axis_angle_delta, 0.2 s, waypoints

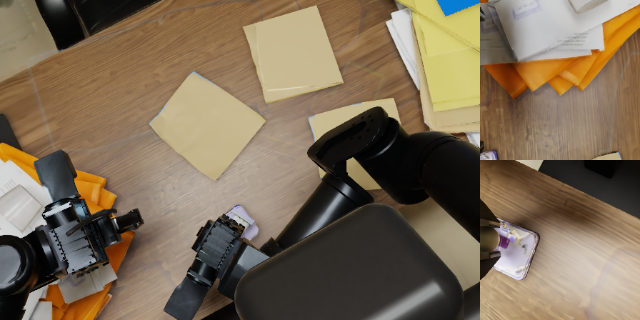R 198 53 64, 5 -11 -99, 87 50 -1, 25. L 304 229 147, 5 -1 -100, -8 -100 0, 107. Camera 159 48 1157, 14 -8 -99, -48 -88 0

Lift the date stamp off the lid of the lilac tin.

right position: 2.1 -2.4 1.5; rotation: 0.95 0.27 -0.16 12.8; gripper: 1.2
left position: 0.1 0.2 0.1; rotation: 0.83 -0.32 -0.46 0.7
